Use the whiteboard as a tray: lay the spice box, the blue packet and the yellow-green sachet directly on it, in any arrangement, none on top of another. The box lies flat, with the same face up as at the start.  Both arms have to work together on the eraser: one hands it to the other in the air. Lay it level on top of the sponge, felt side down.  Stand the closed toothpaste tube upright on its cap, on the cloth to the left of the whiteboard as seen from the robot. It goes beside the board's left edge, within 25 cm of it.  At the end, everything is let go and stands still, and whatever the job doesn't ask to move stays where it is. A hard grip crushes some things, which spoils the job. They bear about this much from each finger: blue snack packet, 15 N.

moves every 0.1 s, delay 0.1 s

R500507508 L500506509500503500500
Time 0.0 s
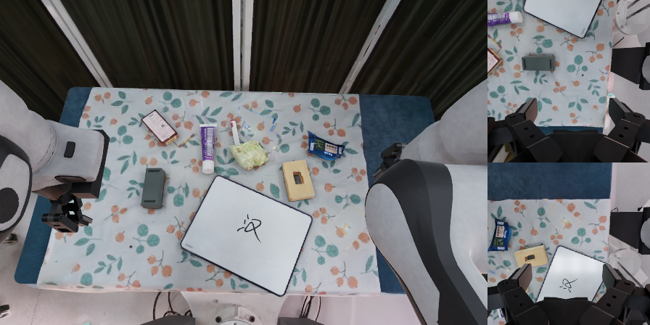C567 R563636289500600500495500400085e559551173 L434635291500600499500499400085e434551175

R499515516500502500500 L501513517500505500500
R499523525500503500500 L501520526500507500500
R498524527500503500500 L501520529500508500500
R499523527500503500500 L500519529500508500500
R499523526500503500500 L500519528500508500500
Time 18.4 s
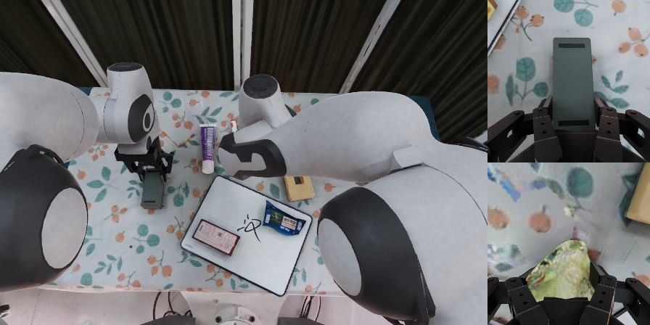C567 R509712346500600500539500408053e545572267 L439708324499591458400500502043e438567266

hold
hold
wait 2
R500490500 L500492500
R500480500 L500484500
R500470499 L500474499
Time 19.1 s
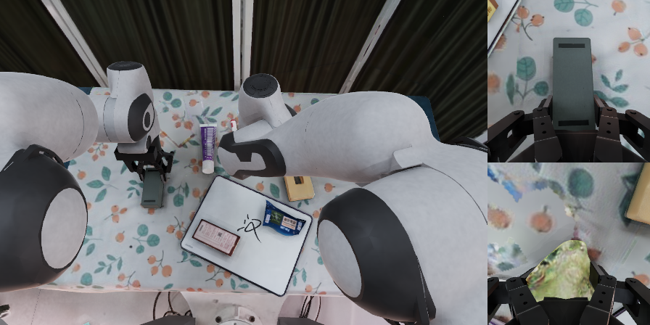C567 R509709347500600500539500408053e545570265 L439706325499591458400500502043e438565264

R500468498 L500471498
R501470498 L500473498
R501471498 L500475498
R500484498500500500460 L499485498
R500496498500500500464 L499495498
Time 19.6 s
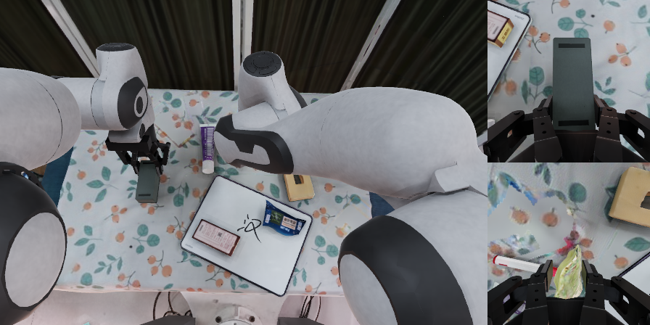C567 R509694346500600500539500408027e547564259 L439693325500591458400500502043e437561259

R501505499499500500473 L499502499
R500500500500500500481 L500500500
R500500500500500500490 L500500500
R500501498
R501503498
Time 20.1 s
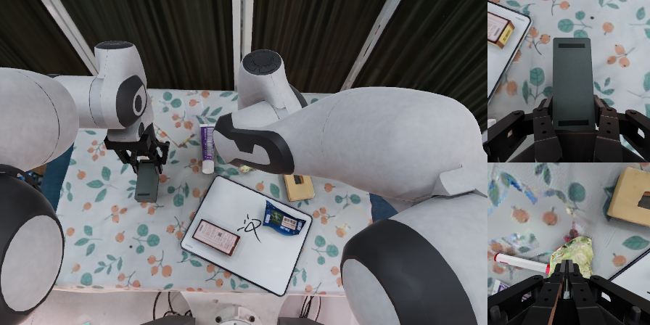C567 R509695345500600499539499408001e547563258 L439693325500591457400500502043e437560258

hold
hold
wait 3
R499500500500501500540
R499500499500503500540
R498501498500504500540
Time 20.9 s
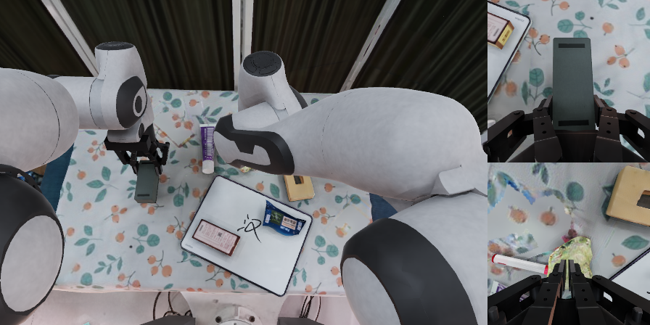C567 R509695345500600500537500407014e547563259 L439693324499591458400500502043e437560258

R498501498500504500540
R498500498500504500540
R498500498500504500540
R498500498500504500540
R498500498500504500535
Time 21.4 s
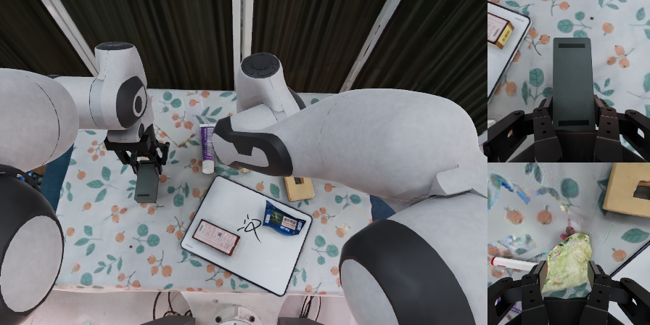C567 R508696345500600499531500405059e547563258 L439693324499591458400500502043e437560258

R499499499500503500526
R500499499500501500517
R501499499500500500508
hold
hold
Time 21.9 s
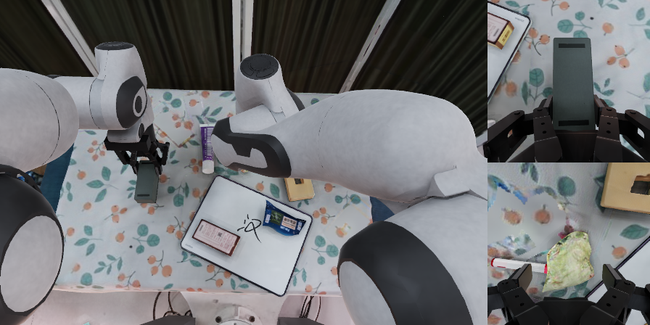C567 R508696344500600500528500404085e546563258 L439693324499591458400500502043e437560258

hold
hold
hold
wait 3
R499511498504500501500
R499521497507500502500
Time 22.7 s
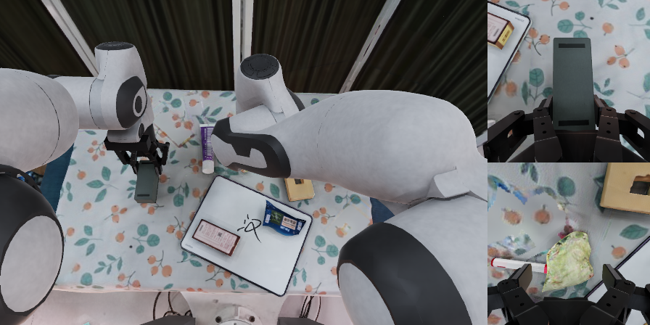C567 R508696344499600501529501404085e546564259 L439693324499591458400500502043e437560258

R499532496507500502500
R499534499504500501500
R499529504
R499526504
R499514504501500500460
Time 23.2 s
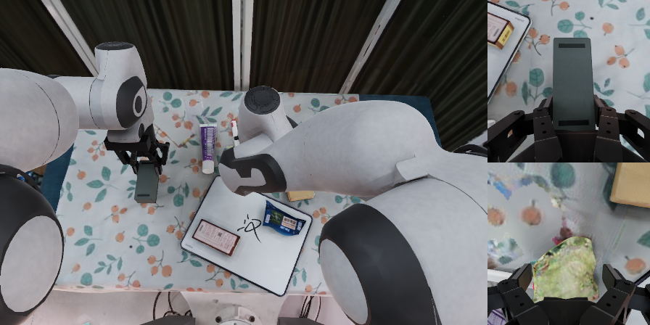C567 R507712343497600508529508405085e544568263 L439693324499591458400500502043e437560258

R499504503501500500460
R499498501500500499460
R499497500500500499460
R500500500500500500460
R500500500500500500460
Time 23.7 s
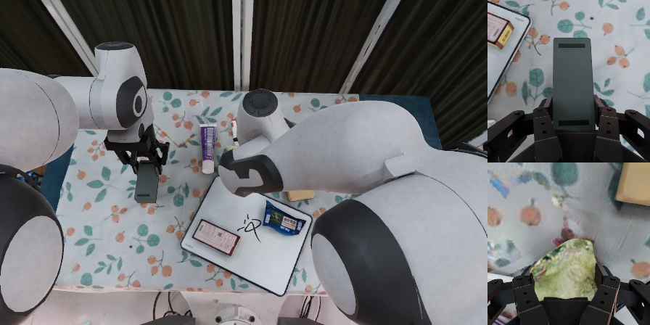C567 R507712343498600508529508405063e543570264 L439693324499591458400500502043e437560258

R501500500500500500460
hold
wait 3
R499490500
R500481500
R500470500
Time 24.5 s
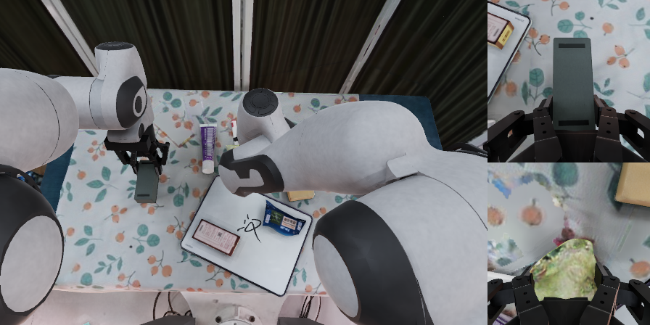C567 R507709344498600509529509405063e544568262 L439693324499591458400500502043e437560258

R501469498
R500470498
R500472498
R500484499
R500496499
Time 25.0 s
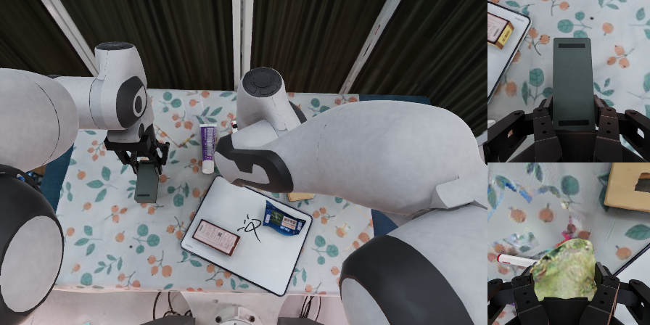C567 R507693344498600508529509405063e546561255 L439693324499591458400500502043e437560258

R500504500
R499503501
hold
hold
hold
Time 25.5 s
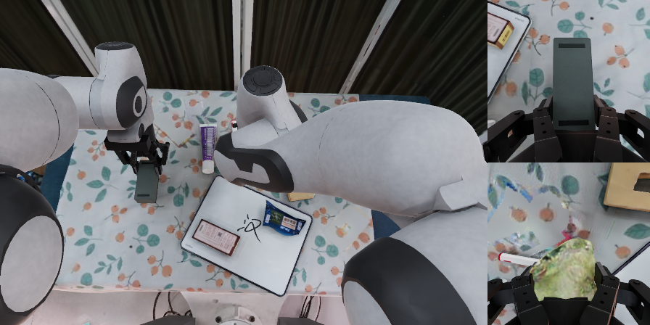C567 R507695343498600508529509405063e546560254 L439693324499591458400500502043e437560258

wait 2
R498499490500504500490 L502500499500494500490
R495499481500508500490 L503499498500488500490
R493499471500510500490 L504499497500484499490
R492500469501512500490 L504499497500482499490
R494500469501513500490 L506499497500482499490
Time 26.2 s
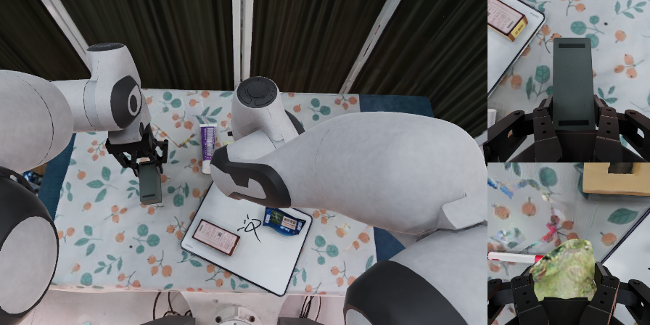C567 R504694334498600508515508401062e545557250 L440693323509590458402500480043e436559257

R493500469501512500490 L506499497500482500490
R493499469501512499490 L506499497500482500490
R494499470501512499490 L506499497500482499490
R494501470501512500490 L506499497501481499490
R493502470501512500490 L505499497501481500490
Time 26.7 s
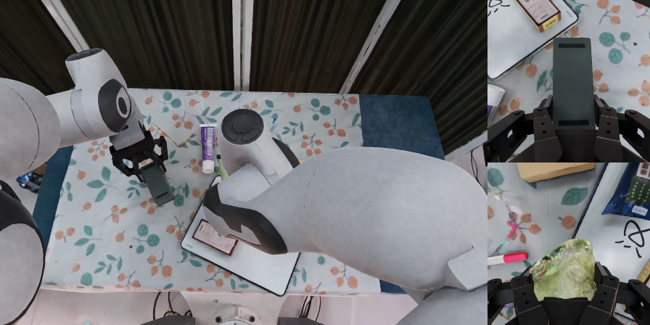C567 R500694317500600508492508401062e543554242 L443692322522590463415500448043e435557254

R495511473501511500490 L506499497501482500490
R495518477500509500490 L506499497500482499490
R497527487500506500490 L505499498500482499490
R499528495 L504499498500483500490
R499519500 L504500499501489500490
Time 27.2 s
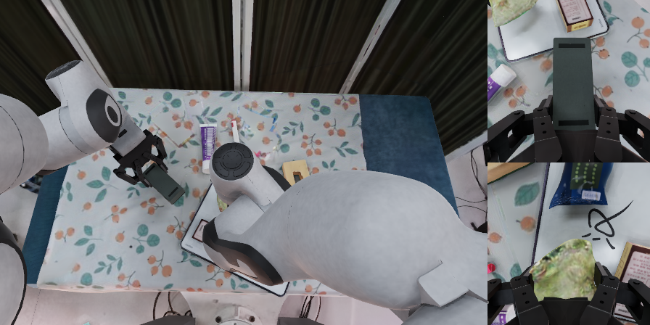C567 R498704307502600507479508403062e540554242 L446692321533591473437499422043e434555250

R499514500 L504500499501490500490
R499511501 L504500499500489500490
R499515501 L504499498500490499490
R499511501 L503499499500493499490
R500503502 L503499500501489500490
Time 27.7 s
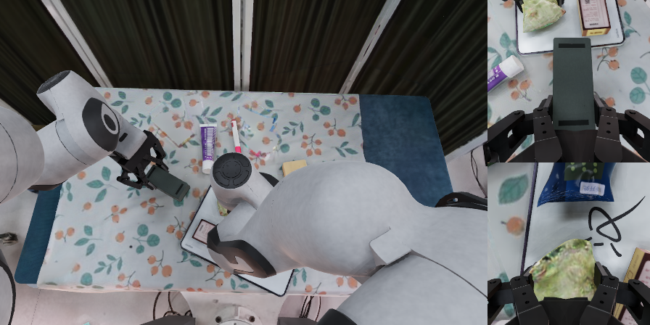C567 R498711307502600508479508403062e536558247 L447692320537591479451500413043e434553246

L504499499500484500490
L506499496501482500490
L506499496500481500490
L506499498501481500490
L506499498501482500490
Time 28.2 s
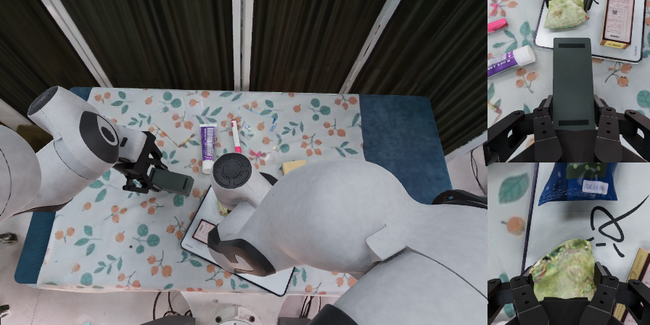C567 R498710307502600508479508403062e536558247 L449691318541591492482499402043e434551242

L505499498501484500490
L506499498500487500490
L503499500500493499490
hold
hold
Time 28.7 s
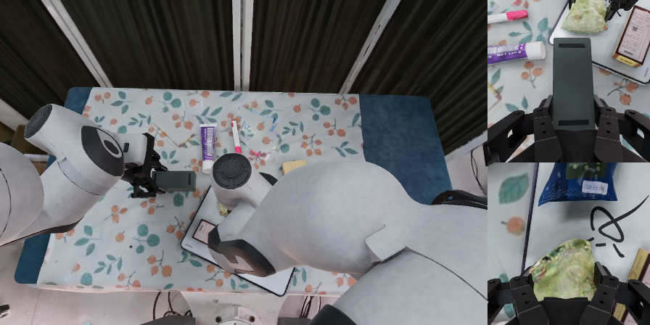C567 R498710307502600508479508403062e536558247 L451691318542591500500500400043e435549238

hold
hold
hold
hold
hold
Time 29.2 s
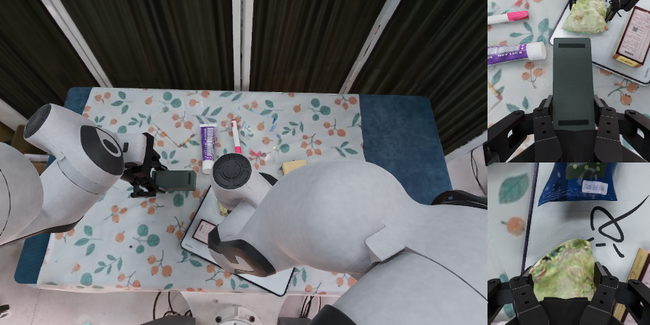C567 R498710307502600508479508403061e536558247 L451691318542591500500500400043e435549238

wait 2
R500500500500500500524
R500500500500500500524
R500500500500500500524
R500499500500500500517
R500489499500500500507
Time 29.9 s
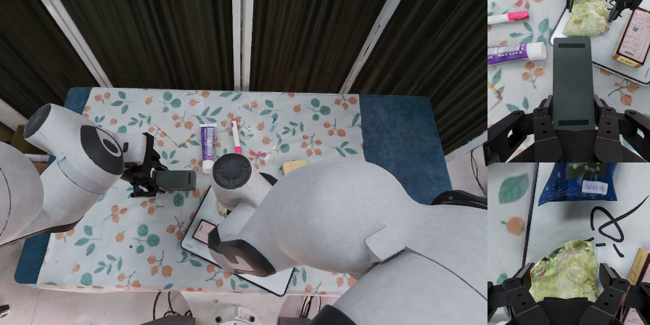C567 R498710307502600508479508403085e537557246 L451691318542591500500500400043e435549238

R500480498
R498471497
R496469498499499502500
R491471501499498505500
R489472504499496507500
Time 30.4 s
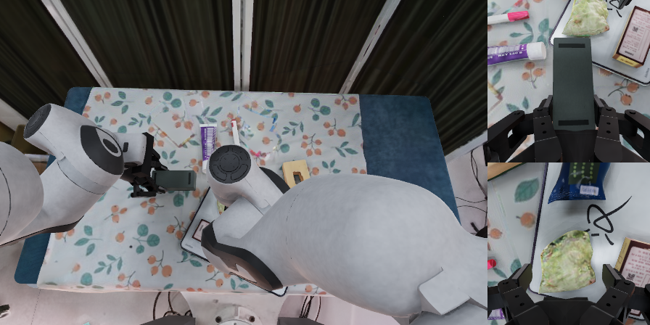C567 R495697308499600509480509402085e541552239 L451691318542591500500500400043e435549238

R483476507498494509500
R479479510497494510500
R475483513497493512493
R475485513497492513493
R473488512497492513500
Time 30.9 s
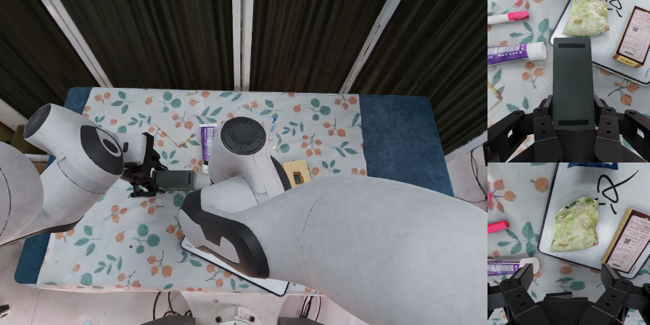C567 R485686313479598506490504401078e544551236 L451691318542591500500500400043e435549238

R472489512497493513500
R469496511498494511500
R470503508499495508500
R480506504499498504500
R484507502
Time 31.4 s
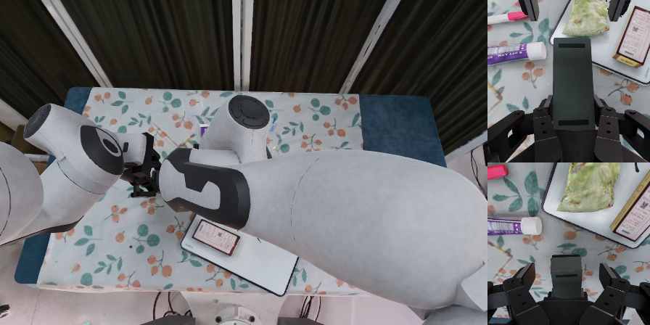C567 R472684318464593501499500400078e543554242 L451691318542591500500500400043e435549238

R487508501500499502500
R484510501
R488509502
R491506502
R492504501
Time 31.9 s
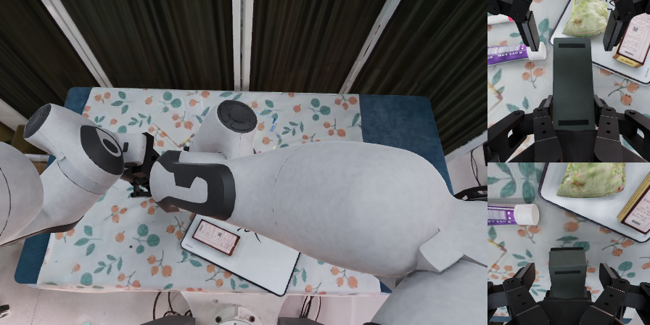C567 R466688318463593500500500400078e541557247 L451691318542591500500500400043e435549238

R493506500
R494506501
R494505501
R493505501
R495504501
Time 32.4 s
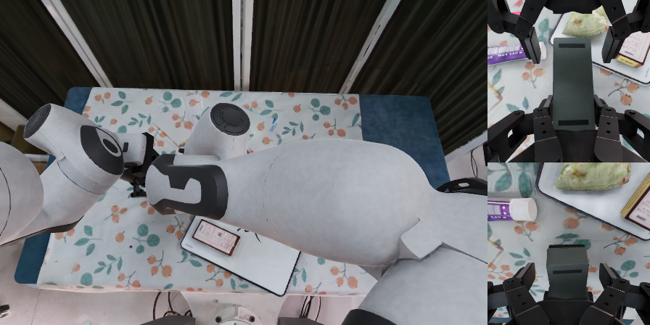C567 R463690318463593500500500400078e540558249 L451691318542591500500500400043e435549238

R498502502500500501460
R500500502499500501460
R499500501499500501460
R498500500499500500460
R498500500500500500460
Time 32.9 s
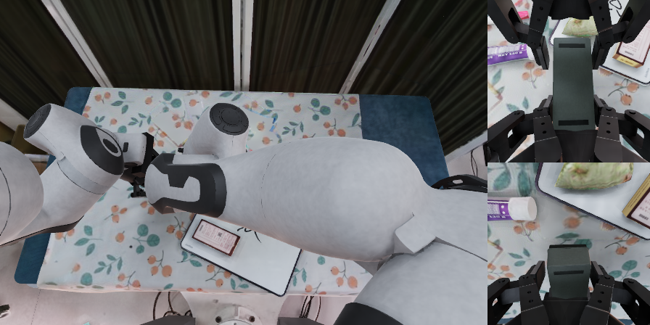C567 R463691318463593500500500400045e539559250 L451691318542591500500500400043e435549238

R499500501500500500460
R499500501500500500460
R499500501500500500460
R499500501500500500460
hold
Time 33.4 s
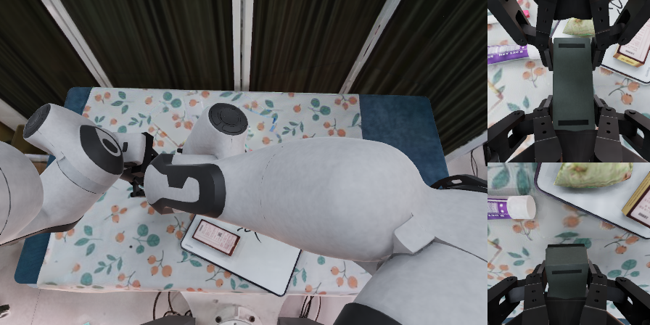C567 R463691318463593500500500400043e539559250 L450691318542591500500500400043e435549239

hold
hold
L502500499
L502500499
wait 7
L502500499500500500529
L502500499500500500529
L501499499500500500529
L499499500500500501521
R512499499 L493488500500499501511
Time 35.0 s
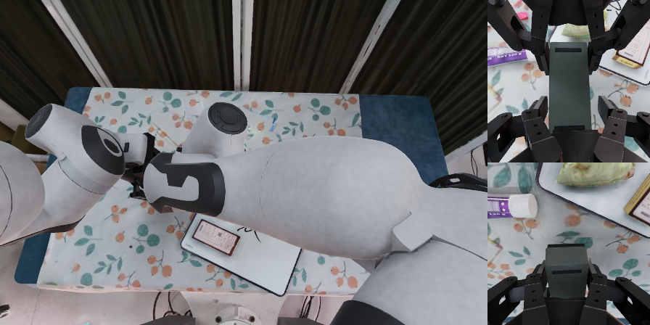C567 R463691319462593500500500400043e540559250 L451691318542591500500500400070e435549237

R523498499 L489479499
R534497500500496500490 L487469501499497501500
R535496500500493501490 L487468503497495502500
R533497502500488501490 L496481509494489505500
R532498503500484501490 L503492513492485507500
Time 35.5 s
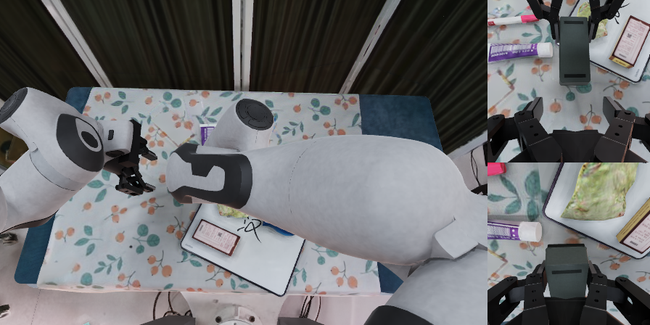C567 R478690319463593497510501400043e545556248 L446678320539592500510496401072e434546230

R528499504499481500490 L510504515492484509500
R526500505499481500490 L512507515492484508500
R525500505499481500490 L511508515492484508500
R525501505500481500490 L510507515492484508500
R526501505500481500490 L511507515493484508513
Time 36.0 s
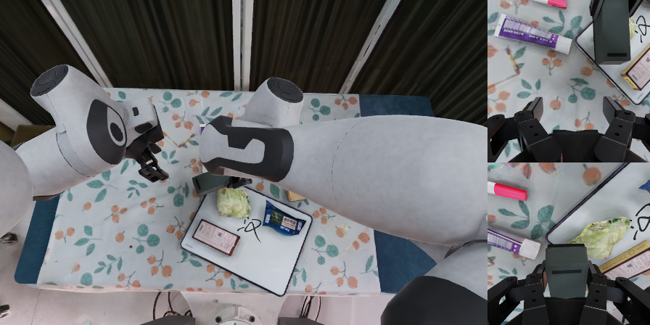C567 R493690321467593484544500410043e551557250 L452681326526596496541485410072e436548236

R525500505500481500490 L512506515493484508513
R525501505499480500490 L510507515492484508510
R525501506499481500490 L511507515492484508500
R525501506499481500490 L511507515492484507500
R525500506500481500490 L510507515492484508500
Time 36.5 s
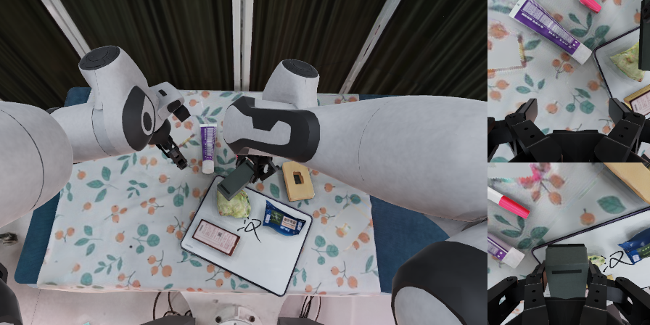C567 R506691324475593473573500431043e555558254 L459684333516598489568482429085e440552245

R525500505499481500490 L510506515492484508500
R525500505499481500490 L510505516492484508500
R526501506499481500490 L511506515492484507500
R526500506500481500490 L510506515492485508500
R525500505500481500490 L510507515492484508500
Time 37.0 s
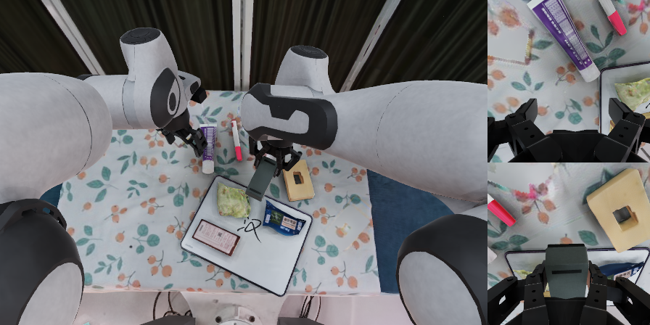C567 R520691327486593466592500461043e558561257 L465687340507597479588484456085e445559255

R525500505500481500490 L511506515492484508500
R526501506499481500490 L511506516492484508500
R525501506499481500490 L510506515492485507500
R514500503499489501490 L506503510495491504500
R511500502500491501490 L505503508496493504500
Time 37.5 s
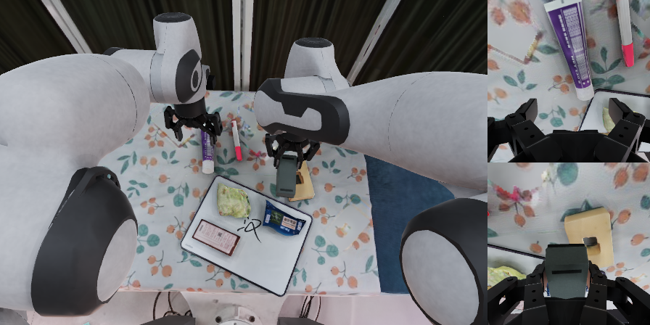C567 R532692329497593463600500491043e560562259 L471691346503594467598491482085e450568265

R512500502500489500490 L504502507496491504500
R515500502500490499490 L507503509496492504500
R510499502499493500490 L505503508497494503500
R508500501499494501490 L503502505498495503500
R507500502500494501490 L503501505498495502500
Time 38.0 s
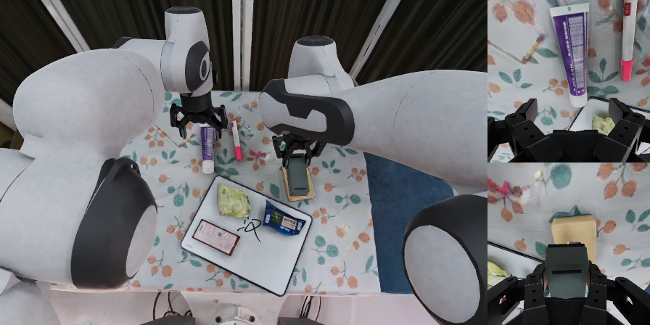C567 R537692330503593462600500507043e561563260 L474692348501593462600497496085e453574270

R507500501500495500490 L503502505498495502500
R507500501500495500490 L502502505497496502500
R507500501500494500490 L503502505498496502500
R506500501500496500490 L503501504498497502500
R502500500 L501501502
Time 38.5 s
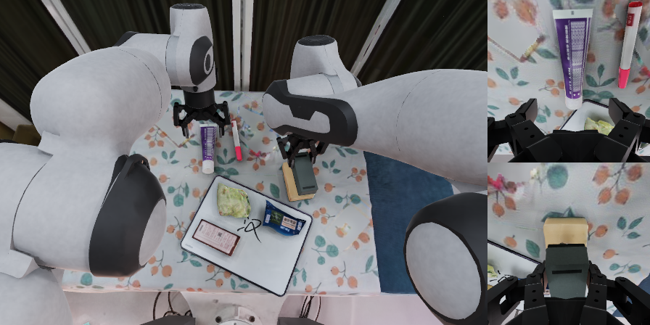C567 R541692331506593463599499516043e561563260 L476692350501591459600500504085e454577272

hold
L499500502
L499500501
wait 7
R500503500 L500508498500500500479
R500507500 L501515495500500500479
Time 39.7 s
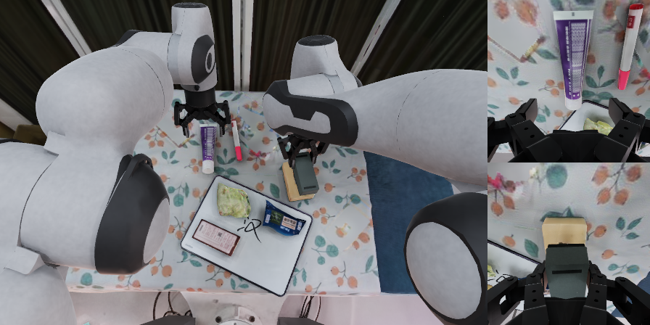C567 R541692331506593463599500516042e561563260 L475693350501591459600501504081e454578273

R500512501 L501524492501500499483
R501513501 L502525490501500499493
R502513501 L501524489
R501511501 L502523490
R501511501 L502521492
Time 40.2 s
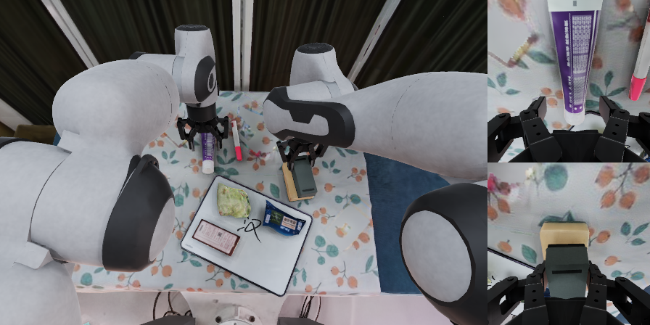C567 R541698331506593463599500516042e562566263 L475705346501591459600500503064e455580274

R501511501 L502518492
R501507501500500500530 L501509495500500500460
R501502502500500500530 L501502498500500500460
R501499502500500499530 L501499501501500500460
R501499501500500499521 L500499500500500500460
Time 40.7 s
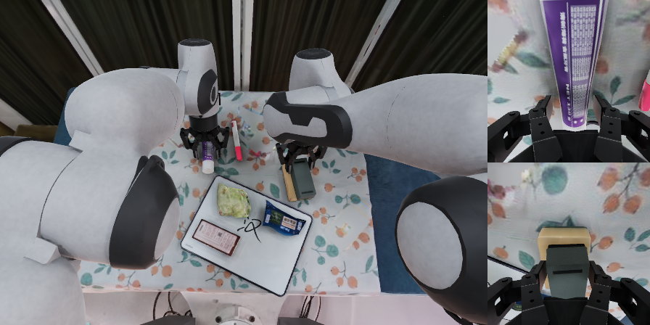C567 R541701331506593463599501516060e562567264 L476710344501591459600500503039e456581274

R500500500500500499512 L500500499500500500461
L500500499500500500465
L500500499500500500465
L500500499500500500466
hold
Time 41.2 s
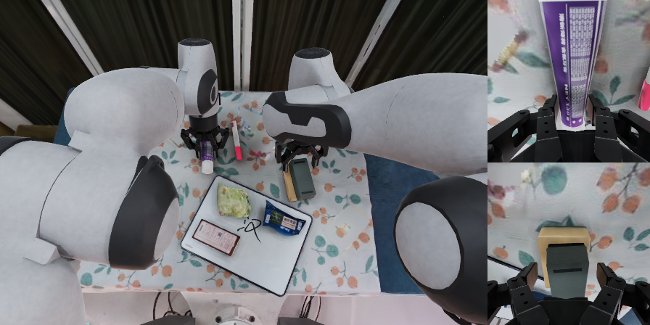C567 R541701331506593463599500516072e561567264 L476710343501591459600500503035e456580274

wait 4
R500493503 L500490500
R499486506 L500479500
R499477508 L500467500
R497474507 L499464500
R497474508 L499467500
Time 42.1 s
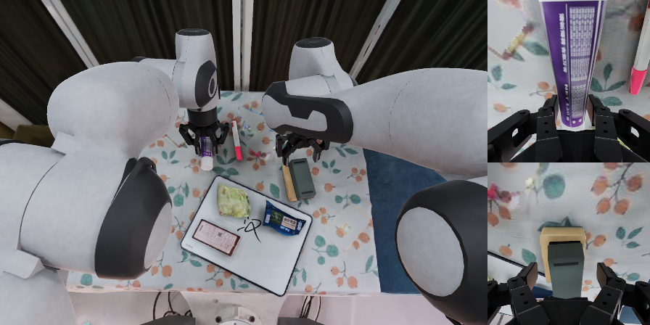C567 R541693334507593463599499516072e561566263 L476699344501591459600500503034e455576271

R497475508 L499469500
R498482506 L500482500
R498489503 L500494500
R499494501 L500503500
R499493501 L500502501
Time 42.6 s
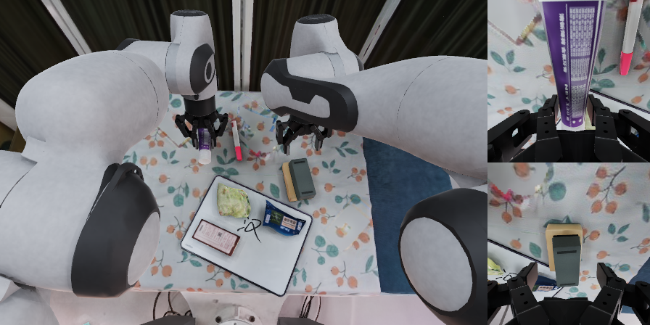C567 R540685337507593463599499516072e561564261 L476692343501591459600501503034e454572268

R499492502 L500498501
R498492501 L500498500
R498494501
R499497499
hold
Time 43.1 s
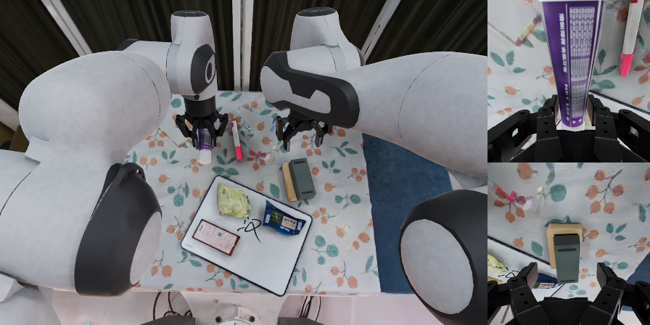C567 R540683339507593463599499516072e560564261 L476691344501591459600500503034e454572268

hold
hold
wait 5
L497500498505503497490
L494500495509506493490
L491499490513507491490
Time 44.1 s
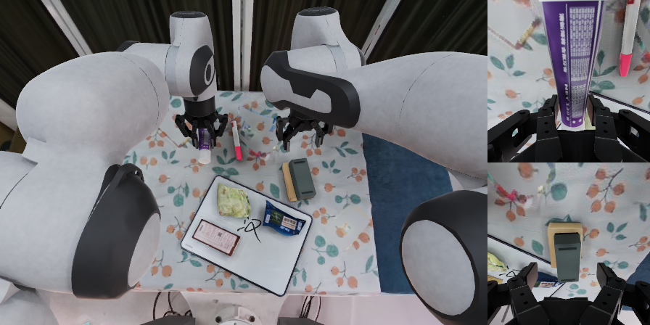C567 R540683338506593463599500516072e561564261 L475691343503594465600496498034e453569265

L490500488513508490490
L491501490514509490490
L492501490514510490490
L491500491515509490490
L492499490515509489490
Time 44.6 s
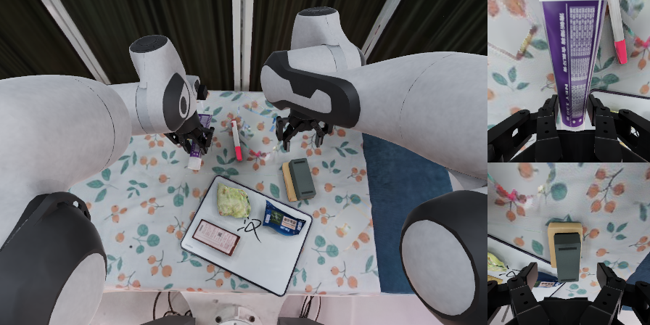C567 R540683338506593463599500516072e561564261 L470691339517598487596480479034e446558254

L492500490514509489490
L492500491514509490490
L493499492514509491490
L494499492513509491490
L494499492512508491490
